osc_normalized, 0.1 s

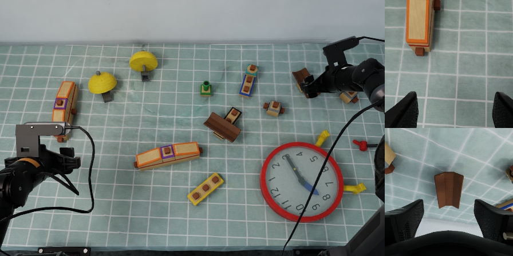R 472 -331 72, 47 17 -86, -36 93 -1, 71. L 238 299 150, 57 0 -82, 0 -100 0, 54. Camera -7 -3 852, 40 0 -92, 1 -100 0

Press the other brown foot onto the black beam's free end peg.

[-0.008, 0.001, -0.023, -0.001, 0.016, 0.003, -0.46, 0.000, 0.000, 0.000, 0.000, 0.000, 0.000, -0.12]
